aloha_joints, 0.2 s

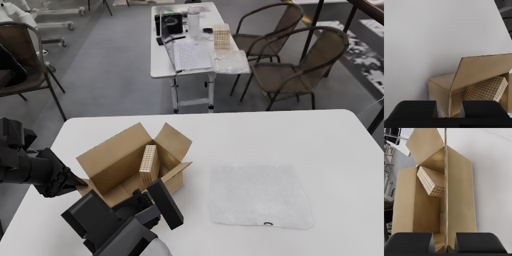R joints 55 136 126 -41 37 100, 411 212 138, 78 6 -62, -52 -50 -70, 2. L joints 20 121 110 -54 23 -33, 471 329 141, 51 -23 -83, 59 -61 53, 4. Camera 157 23 655, 72 6 -70, 5 -100 -3
[0.353, 2.112, 1.926, -0.939, 0.403, -0.569, 0.05, 0.957, 2.369, 2.191, -0.717, 0.645, 1.737, 0.02]

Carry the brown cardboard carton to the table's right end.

[0.353, 2.121, 2.033, -0.993, 0.411, -0.569, 0.00, 0.958, 2.369, 2.258, -0.747, 0.666, 1.747, 0.00]
